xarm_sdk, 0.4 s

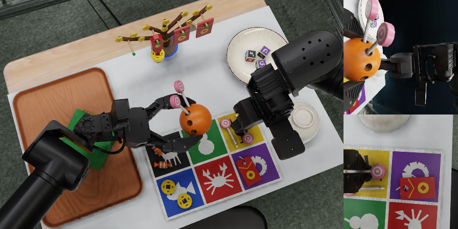R 349 -148 28, -1 -1 -100, -37 93 -1, 5. L 343 -22 119, 17 -96 -21, -99 -17 0, 76. Camera 150 39 877, 26 0 -96, -1 -100 0
right.set_servo_cartesian([349.1, -147.8, 27.9, -179.6, -0.5, -158.2])
right.set_gripper_position(40)
left.set_servo_cartesian([342.6, -21.8, 118.9, -179.1, -77.7, -81.1])
left.set_gripper_position(597)

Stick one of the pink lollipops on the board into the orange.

right.set_servo_cartesian([351.6, -145.5, 119.2, -189.0, -2.3, -164.3])
right.set_gripper_position(0)
left.set_servo_cartesian([342.6, -21.8, 119.1, -179.3, -77.7, -80.8])
left.set_gripper_position(272)
